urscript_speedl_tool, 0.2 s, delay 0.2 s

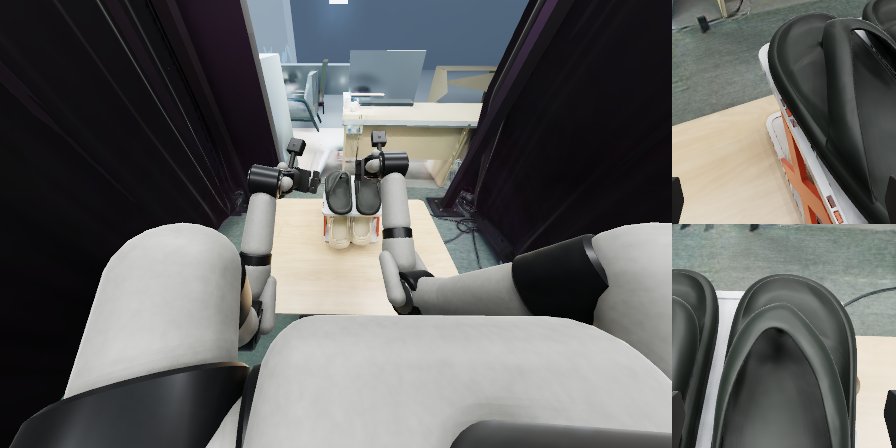R 129 350 609, -1 54 84, 100 -1 2, 88. L -98 346 553, 33 50 80, 92 0 -38, 88. Base. Camera 640, 0 72 70, 100 0 0

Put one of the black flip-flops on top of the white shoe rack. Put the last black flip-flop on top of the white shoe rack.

speedl(in_tool([0.004, -0.005, -0.001, 0.02, 0.00, 0.00]), a=5) # right
rq_move(0) # right
speedl(in_tool([0.000, 0.000, 0.000, 0.00, 0.00, 0.00]), a=5) # left
rq_move(0) # left
set_base([0.000, 0.000, 0.00])
